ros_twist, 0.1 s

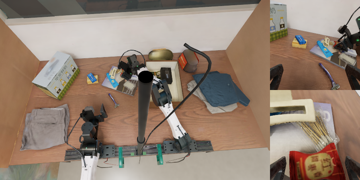R 571 76 43, 41 52 -75, 88 -45 17, 83. L 239 250 173, 99 1 -16, 4 -98 19, 94. Camera -104 18 1007, 47 -2 -88, -6 -100 -2

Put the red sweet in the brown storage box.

right_twist: {linear: {x: 0.000, y: 0.000, z: 0.000}, angular: {x: 0.00, y: 0.00, z: 0.00}}
right_gripper: {position: 0.076}
left_twist: {linear: {x: 0.000, y: 0.000, z: 0.000}, angular: {x: 0.00, y: 0.00, z: 0.00}}
left_gripper: {position: 0.094}
